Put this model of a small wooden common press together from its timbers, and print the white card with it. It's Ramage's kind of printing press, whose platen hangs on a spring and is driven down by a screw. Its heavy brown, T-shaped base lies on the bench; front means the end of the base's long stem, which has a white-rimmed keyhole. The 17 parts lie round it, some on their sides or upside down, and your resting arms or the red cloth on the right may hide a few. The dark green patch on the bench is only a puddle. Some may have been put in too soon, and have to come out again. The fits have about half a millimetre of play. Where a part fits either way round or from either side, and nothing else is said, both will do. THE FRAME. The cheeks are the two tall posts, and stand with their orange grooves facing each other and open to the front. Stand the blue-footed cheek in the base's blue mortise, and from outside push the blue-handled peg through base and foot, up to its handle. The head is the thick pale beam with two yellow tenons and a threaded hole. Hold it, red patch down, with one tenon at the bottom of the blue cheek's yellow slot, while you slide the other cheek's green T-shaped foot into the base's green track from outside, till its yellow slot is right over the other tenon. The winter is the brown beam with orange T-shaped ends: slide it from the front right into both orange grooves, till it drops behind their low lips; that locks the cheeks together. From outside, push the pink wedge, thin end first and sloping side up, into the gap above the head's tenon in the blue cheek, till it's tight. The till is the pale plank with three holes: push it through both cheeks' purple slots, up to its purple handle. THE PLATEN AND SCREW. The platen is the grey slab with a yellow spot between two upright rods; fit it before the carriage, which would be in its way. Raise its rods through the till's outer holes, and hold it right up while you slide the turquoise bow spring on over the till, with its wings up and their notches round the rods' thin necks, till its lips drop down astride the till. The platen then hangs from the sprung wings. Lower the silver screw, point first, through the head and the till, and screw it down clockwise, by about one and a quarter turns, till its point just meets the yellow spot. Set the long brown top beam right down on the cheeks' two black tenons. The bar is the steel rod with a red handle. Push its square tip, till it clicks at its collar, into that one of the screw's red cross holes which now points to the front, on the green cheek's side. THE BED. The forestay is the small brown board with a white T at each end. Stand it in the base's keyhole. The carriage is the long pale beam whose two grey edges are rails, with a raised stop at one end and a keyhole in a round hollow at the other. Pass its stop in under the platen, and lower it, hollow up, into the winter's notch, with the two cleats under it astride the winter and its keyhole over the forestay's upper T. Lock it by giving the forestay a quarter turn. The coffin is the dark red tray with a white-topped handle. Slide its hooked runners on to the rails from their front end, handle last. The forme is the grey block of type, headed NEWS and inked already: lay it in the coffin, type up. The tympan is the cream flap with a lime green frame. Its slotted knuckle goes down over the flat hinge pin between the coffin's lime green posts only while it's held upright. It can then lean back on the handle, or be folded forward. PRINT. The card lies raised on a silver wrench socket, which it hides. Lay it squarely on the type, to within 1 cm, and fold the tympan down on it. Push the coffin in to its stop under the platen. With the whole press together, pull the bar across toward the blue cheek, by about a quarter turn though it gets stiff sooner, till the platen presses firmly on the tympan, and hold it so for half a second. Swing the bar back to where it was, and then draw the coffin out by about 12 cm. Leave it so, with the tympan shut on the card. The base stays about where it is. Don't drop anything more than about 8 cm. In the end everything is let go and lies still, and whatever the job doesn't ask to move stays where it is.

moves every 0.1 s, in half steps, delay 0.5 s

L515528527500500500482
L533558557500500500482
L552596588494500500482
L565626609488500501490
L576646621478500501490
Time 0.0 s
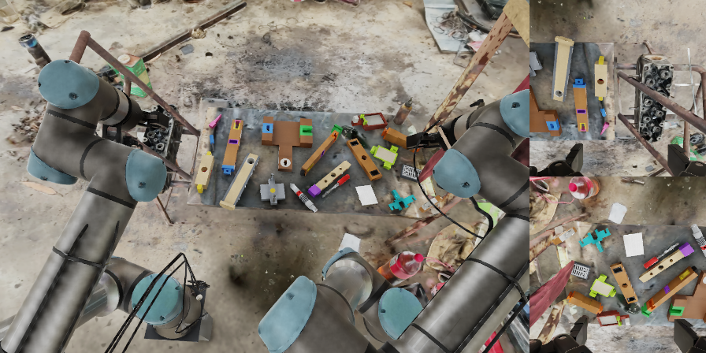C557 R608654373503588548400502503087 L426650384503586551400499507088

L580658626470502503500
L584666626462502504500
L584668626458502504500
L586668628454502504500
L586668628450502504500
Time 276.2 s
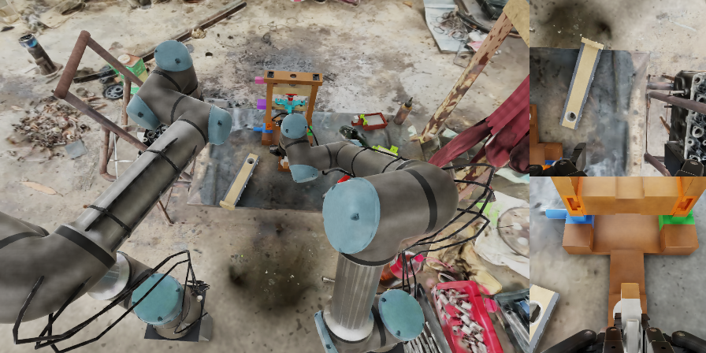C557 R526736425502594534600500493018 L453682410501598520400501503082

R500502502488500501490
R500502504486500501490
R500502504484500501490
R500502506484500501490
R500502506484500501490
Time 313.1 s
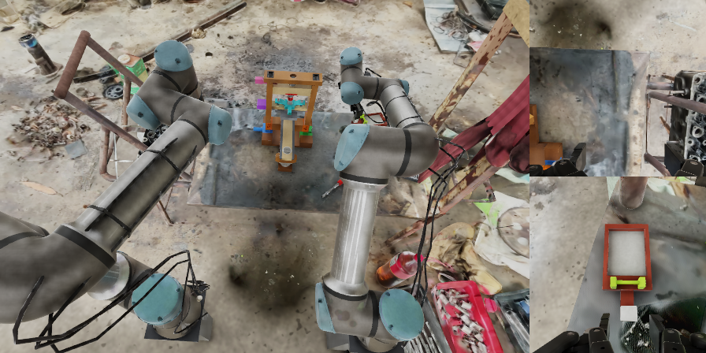C557 R604737483532595506519500402044 L453682410501598520400501503082

R504512500
R502508500502498500460
R502504500502498500460
R502504500500500500460
hold
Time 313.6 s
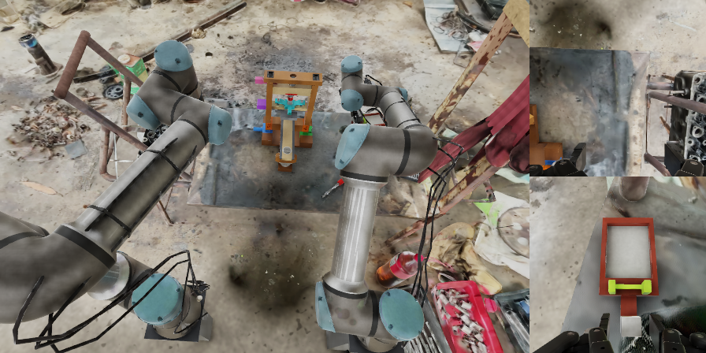C557 R607744483532595506519500402044 L453682410501598520400501503082

R502498500500500500464
R500498500500500500479
R500498500500500500480
R500498500500500500480
hold
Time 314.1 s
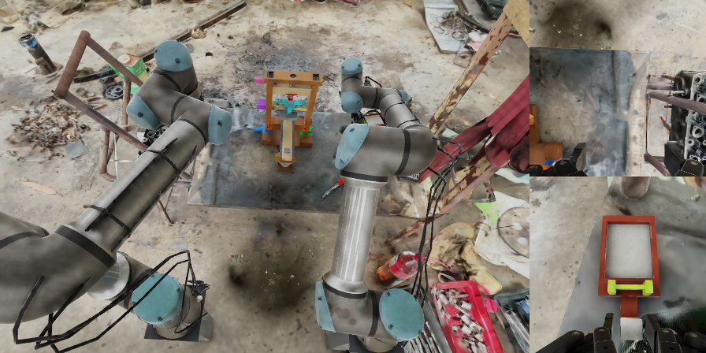C557 R607746483532594507519500402021 L453682410501598520400501503082

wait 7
R498472500500498500490
R498448498500494500490
R483434477500486502490
R470428455500476502490
R442430415500466502490
R418434382498456502490
R399438352498452502490
R388444331498450502490
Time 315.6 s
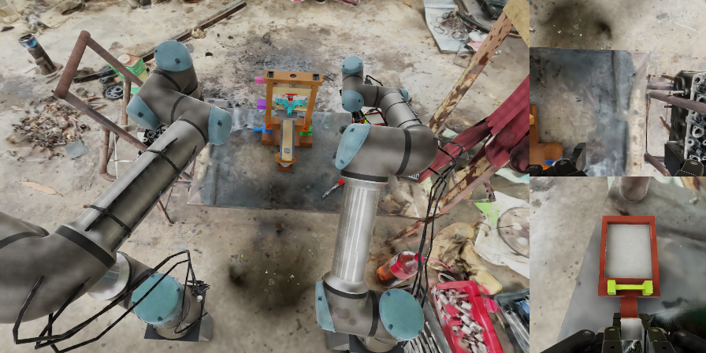C557 R607742483532595507520500402021 L453682410501598520400501503082

R382450319498448502490
R379456311500450502490
R377460307500450502490
R377464305500450502490
R377470305500450500490
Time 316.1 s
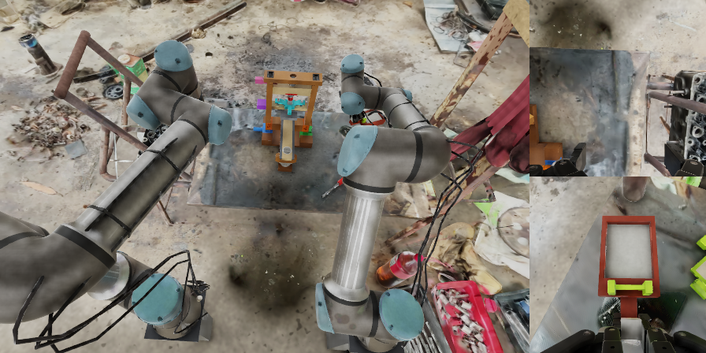C557 R596731468529595513539500408021 L453682410501598520400501503082

R377474303500450500490
R377478303500448500490
R375480304500448500490
R375486304500448500490
R373488306500446500490
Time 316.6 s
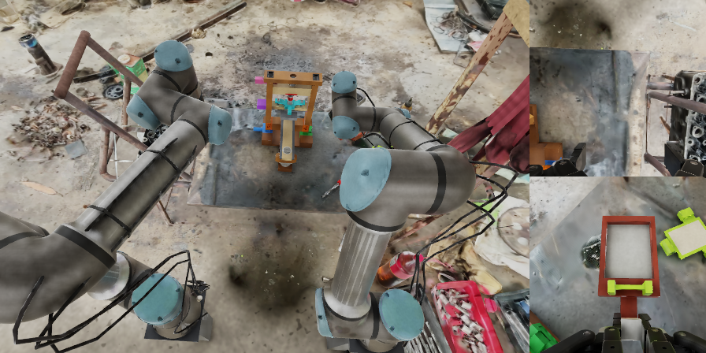C557 R578724439523595519562501422021 L453682410501598520400501503082

R371494308500446500490
R369498308502444500490
R365506316502440498490
R362512324502438498490
R367520360502438498490
